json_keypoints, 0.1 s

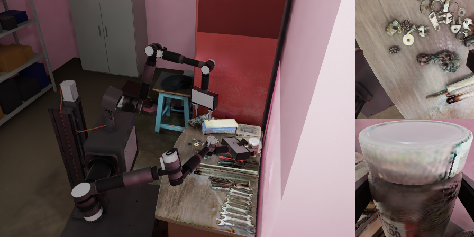R 816 144 84, 85 49 -21, 50 -86 2, 59. L 530 242 203, 0 1 -100, 85 -52 0, 77. Base. Camera 531 -1170 1146, -9 82 -56, 99 10 0
{"right": {"points": [714.6, 85.3, 109.2, 796.6, 177.9, 83.9, 836.1, 109.9, 85.1]}, "left": {"points": [530.1, 241.2, 323.1, 571.5, 216.4, 202.9, 488.7, 267.4, 203.2]}, "base": [0.0, 0.0, 0.000]}

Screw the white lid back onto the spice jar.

{"right": {"points": [713.4, 86.0, 97.1, 805.3, 161.3, 71.9, 824.3, 128.9, 72.4]}, "left": {"points": [530.1, 241.3, 323.4, 571.1, 216.6, 203.3, 489.1, 267.0, 203.5]}}
